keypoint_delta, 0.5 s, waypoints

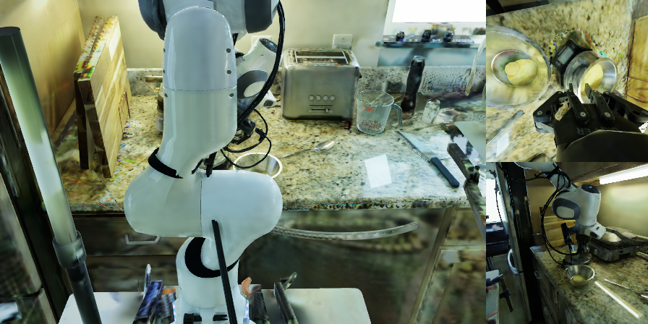R -65 727 1133, -39 91 13, -86 -41 29, 34. Camera 804, 0 57 82, 100 0 0

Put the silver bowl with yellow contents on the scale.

R521416489524505491513511495
